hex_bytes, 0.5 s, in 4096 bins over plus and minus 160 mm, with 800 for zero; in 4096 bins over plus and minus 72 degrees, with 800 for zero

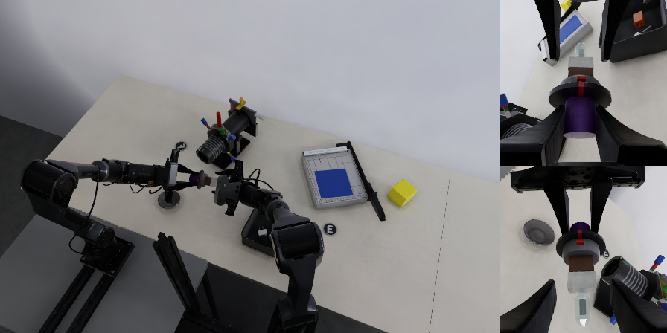R -96 979 627, -71 47 53, 18 -60 78, 52. L -174 989 651, 86 47 19, -17 62 -77, 28. Camera 1154, 0 82 58, 100 0 0

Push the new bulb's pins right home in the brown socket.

7FD7FD8658008008007B3800800800800800800FFF
